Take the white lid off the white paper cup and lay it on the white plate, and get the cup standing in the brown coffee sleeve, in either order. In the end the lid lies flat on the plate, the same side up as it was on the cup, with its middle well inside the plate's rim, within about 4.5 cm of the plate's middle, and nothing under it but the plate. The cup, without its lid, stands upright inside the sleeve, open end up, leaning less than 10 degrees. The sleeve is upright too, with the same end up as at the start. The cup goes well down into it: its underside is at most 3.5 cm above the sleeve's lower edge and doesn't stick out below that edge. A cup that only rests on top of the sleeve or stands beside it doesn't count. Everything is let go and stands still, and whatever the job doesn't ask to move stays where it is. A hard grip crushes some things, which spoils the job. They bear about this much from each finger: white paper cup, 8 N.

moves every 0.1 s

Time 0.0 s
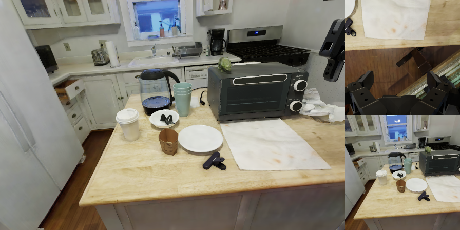C530 R587531323500600498600500499085

R494501503
R489502505500498500500
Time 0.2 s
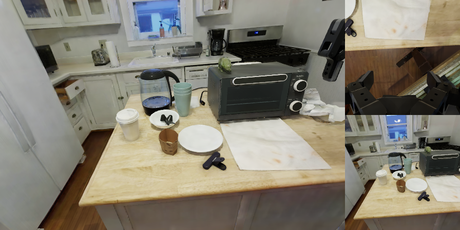C530 R586531323500600498600500499085

R473505513501496500500
R462508518501494500500
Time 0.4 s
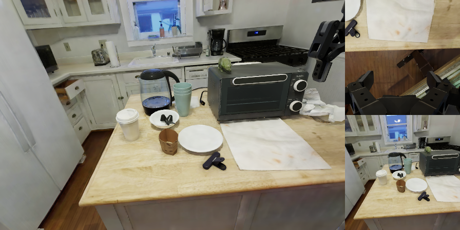C530 R580532326500600498600500502085

R444511526501492501500
R437513529501491501500
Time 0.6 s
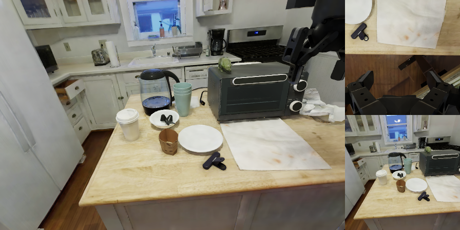C530 R573533329500600499600500506085

R430514532501489501500
R431515532502489500500
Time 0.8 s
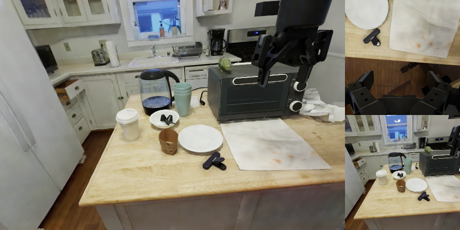C530 R557536336499600500599501514085

R430515533502487501500
R431515533502486501500
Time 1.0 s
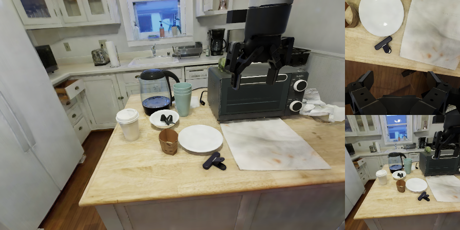C530 R548538341499600502598501520085

R431514533502485501500
R431514532502485500500
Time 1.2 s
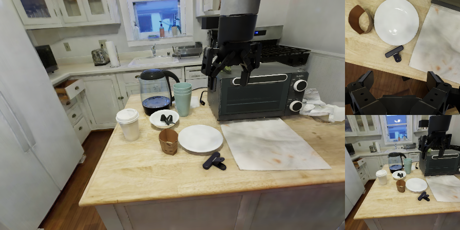C530 R535540347497600503596502529085

R430515532502484501500
R430515532502484501500
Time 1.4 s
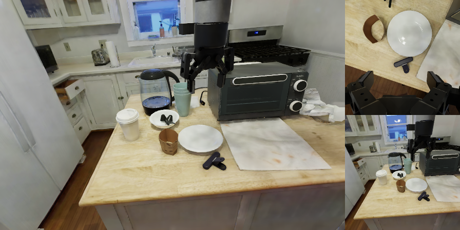C530 R519543354496600504591502541085

R431516532502484501500
R431516532502484501500
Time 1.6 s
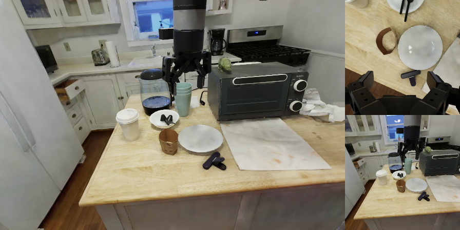C530 R506546360495600505587502550085

R431518532502484501500
R431519531502485500500
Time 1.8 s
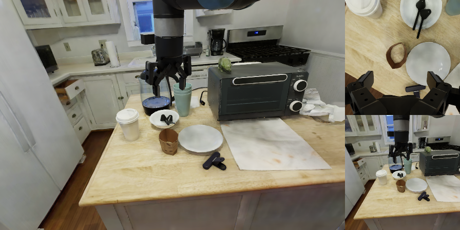C530 R493548366493600506581502558085

R432522531502487500500
R432523531502487500500
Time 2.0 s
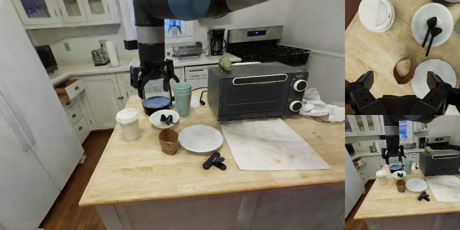C530 R480552372492599507576501565085

R434527530501488500500
R434529530501489500500
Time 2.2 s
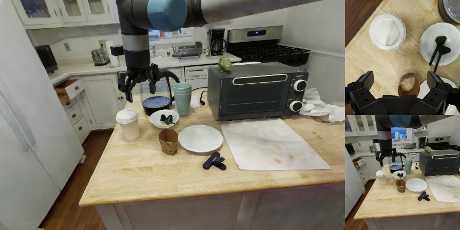C530 R467556378491599508571501570085

R444529526501491500500
R452527521501493500500
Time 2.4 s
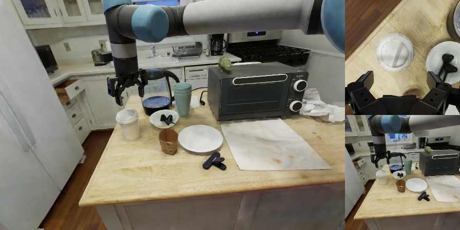C530 R457560382490599509567500574085

R469521513500495500500
R479515509500497500500
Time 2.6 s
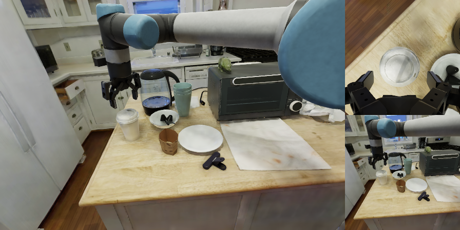C530 R452563385490599509565500576085

R492510503
R497507500
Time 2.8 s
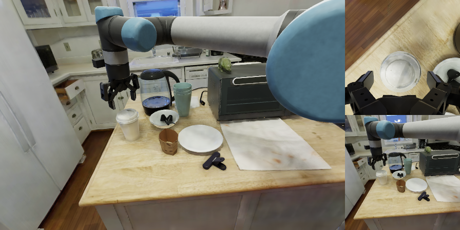C530 R449564386489599509564500576085

R501505498
R500503498
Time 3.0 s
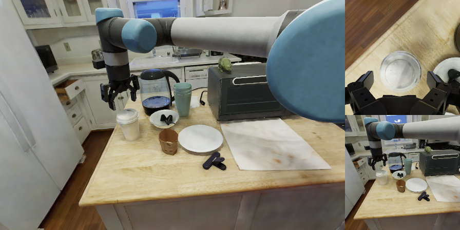C530 R450565386489599509564500577085

hold
R500502499
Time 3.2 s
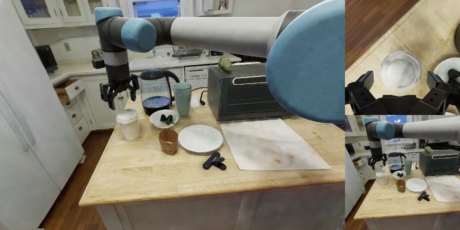C530 R449565386489599509564500577085

R501502499
hold
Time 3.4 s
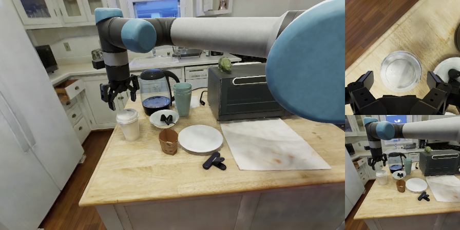C530 R450565385490599508564500577085

hold
hold
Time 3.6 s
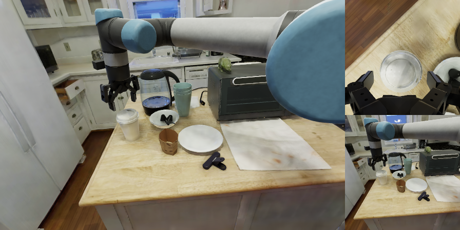C530 R450565385490599508564500577085

hold
R501505499499500499500
R502511498
R503519498498499497500
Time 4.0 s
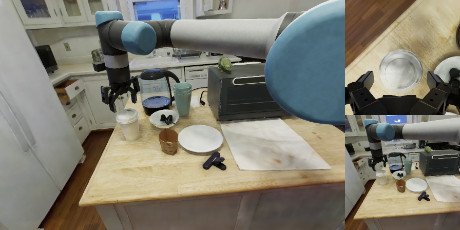C530 R450567385491599508564500577085

R503523498497499497500
R502518499497500497500
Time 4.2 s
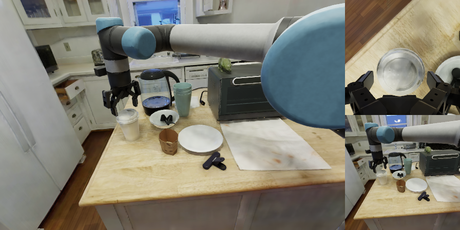C530 R451571385493600506564500577085

R501513499498500498500
R500508500
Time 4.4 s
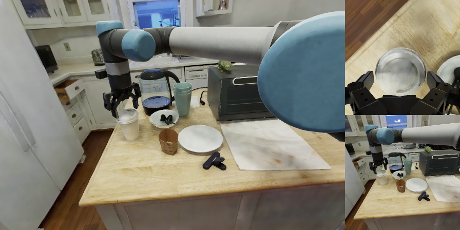C530 R451573384494600505564500577085

R500508500
R500506500
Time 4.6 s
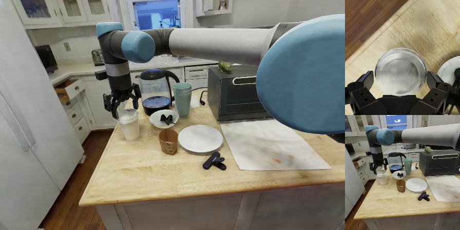C530 R451574384494600505564500577085

R500504500
hold
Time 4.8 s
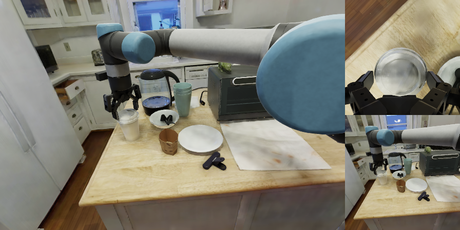C530 R451574384494600505564500577085

hold
R500503500
R500503500
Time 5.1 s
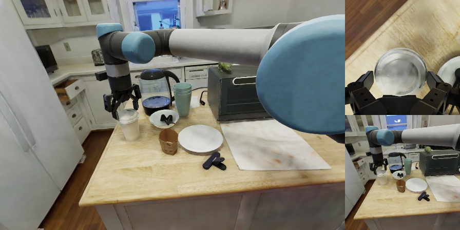C530 R451574384494600505564500577085

hold
hold
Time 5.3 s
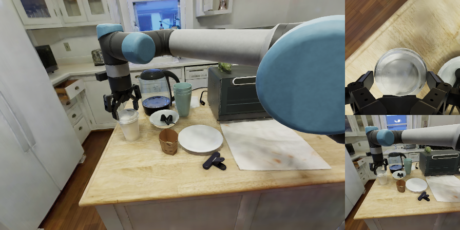C530 R451575384495600504564500577085

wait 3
R500500500499500500494
R500500500499500500494
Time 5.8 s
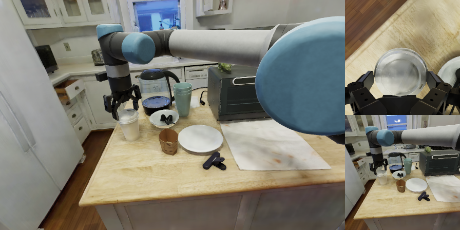C530 R451575384495600504564500577082

R500499501500500500495
R501500501
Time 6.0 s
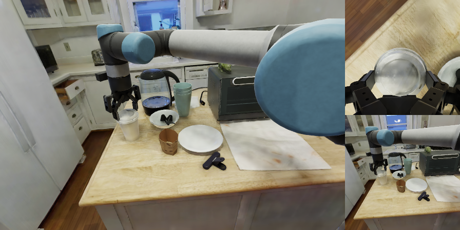C530 R451575384494600504564501577079

hold
hold
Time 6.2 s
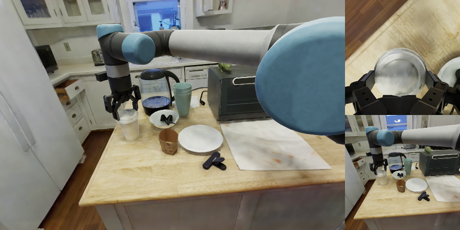C530 R451575384494600504564500577080

R501495500
R501490500
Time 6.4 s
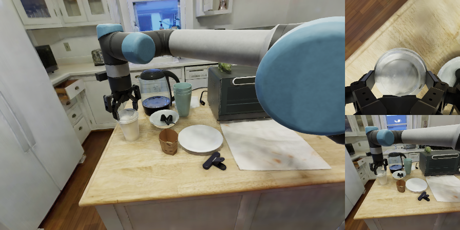C530 R451574384494600504564500577080

R505482499
R508477499
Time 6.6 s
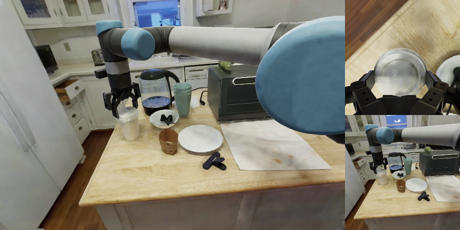C530 R451572384495600504564500577080

R514481498
R518487498
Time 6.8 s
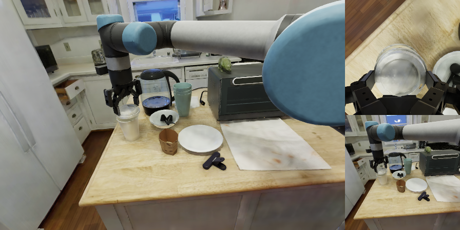C530 R454569384495600504564500577080

R513492499
R506492501
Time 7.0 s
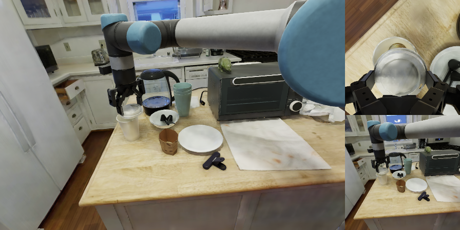C530 R456569383495600504564500577080

R500493502
R501495501
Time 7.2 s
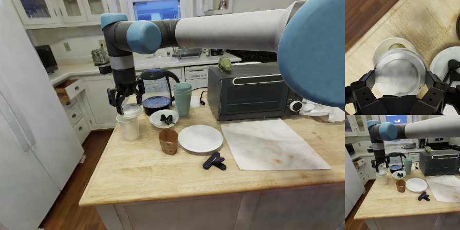C530 R456569383495600504564500577080

R501495501
R501496501
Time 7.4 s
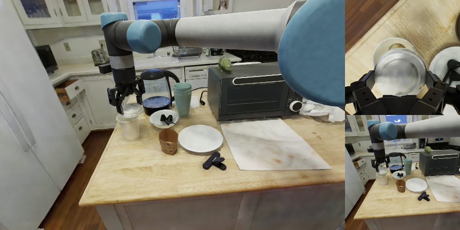C530 R456568384495600504564500577080

R500496501
R500497500
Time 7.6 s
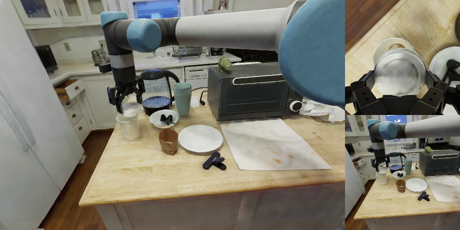C530 R456568384495600504564500577080

hold
hold
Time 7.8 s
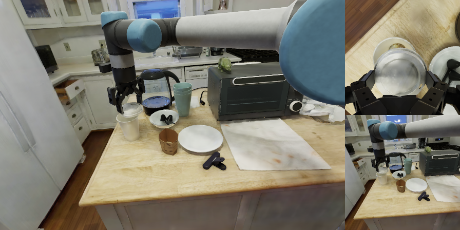C530 R456568384495600504564500577080

hold
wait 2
R507499499
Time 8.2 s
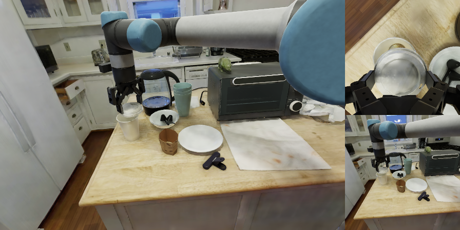C530 R456568384495600504564500577080

R514499498
R534499495
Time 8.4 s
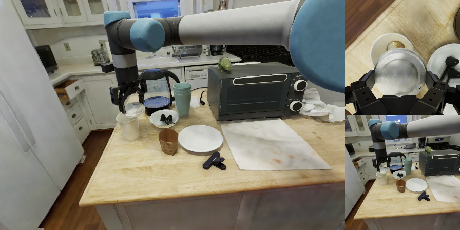C530 R460568383495600504564500577080

R548499492
R565498489
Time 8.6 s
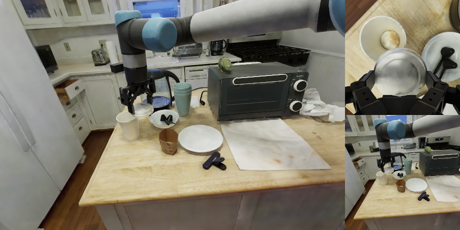C530 R470568382495600504564500577080

R571497489
R576498488
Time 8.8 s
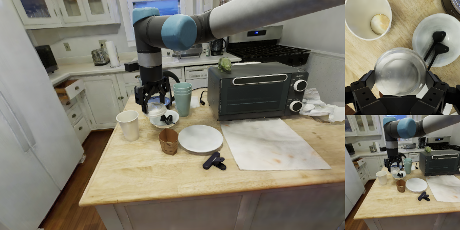C530 R479568380495600504564500577080

R576500488
R574510488
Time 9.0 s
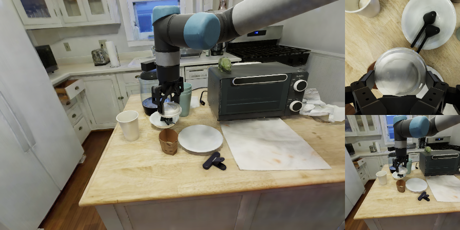C530 R497568378495600504564500577080

R572519488
R560531490
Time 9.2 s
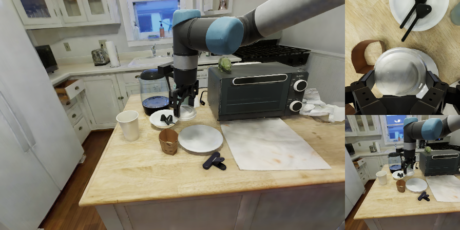C530 R510572376495600504564500577080

R549536492
R530530495
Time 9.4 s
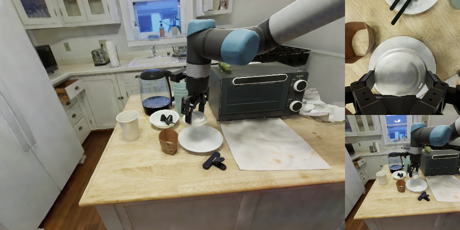C530 R518579375495600504564500577080

R519522496
R506509499
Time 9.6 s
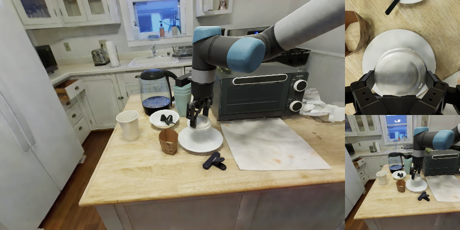C530 R521582374495600504564500577080

R503505499
hold
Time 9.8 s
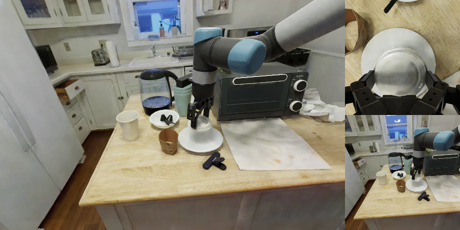C530 R521583374494600504564500577080

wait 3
R500508499
R499514498
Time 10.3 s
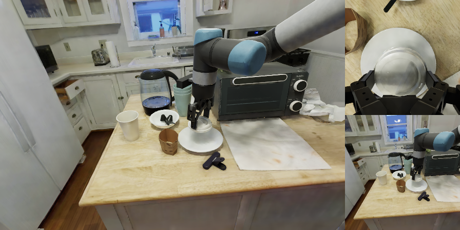C530 R521583374494600504564500577080

R499529496
R499539495
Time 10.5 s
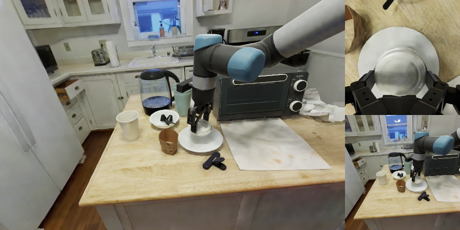C530 R521589374494600505564500577080

R499536495
R499525497
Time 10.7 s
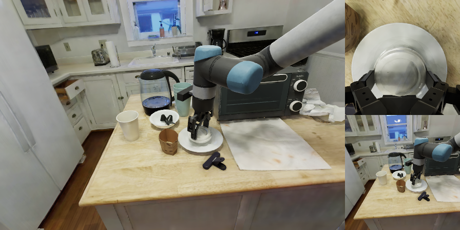C530 R521595373494600505564500577080

R499515498
R500513498
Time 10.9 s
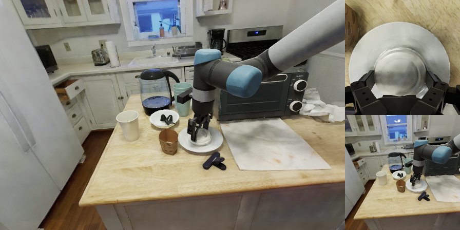C530 R521597373494600505564500577080

R500508498
R500505498
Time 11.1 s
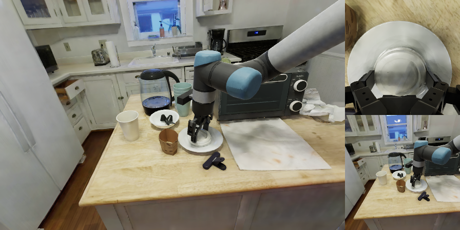C530 R521598373494600505564500577080

R500503499
R500503499
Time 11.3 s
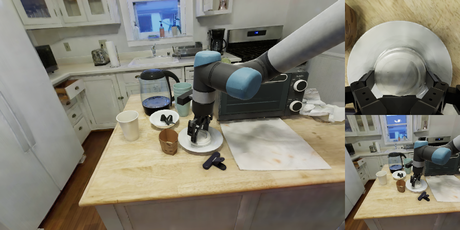C530 R521598373494600504564500577080

R500502499
hold
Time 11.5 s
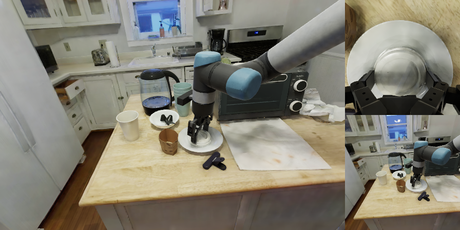C530 R521598373494600504564500577080

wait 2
R500501500500500499506
R500501500500500500506
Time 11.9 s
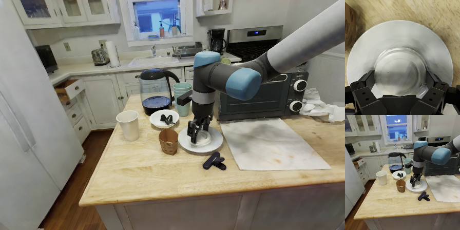C530 R521598373495600504564500577082

R500500500500500500505
hold
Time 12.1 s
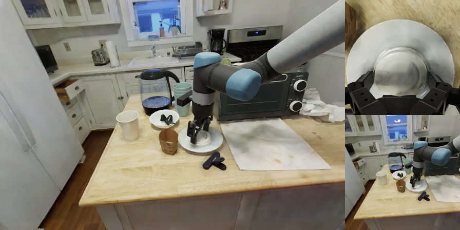C530 R521599372495600504564500577085

hold
hold
R500494501
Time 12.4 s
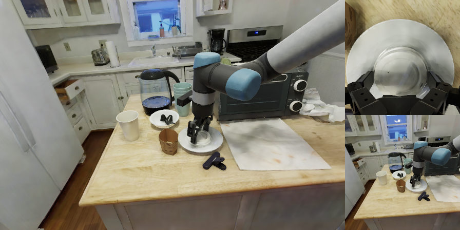C530 R521599372495600504564500577085

R500489501
R499475501
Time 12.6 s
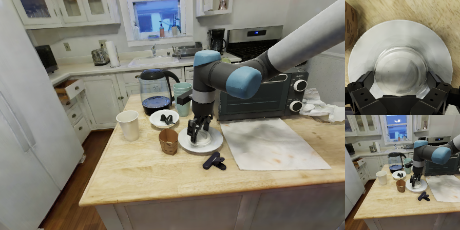C530 R521597372495600504564500577085

R497463501
R486453501505503504500
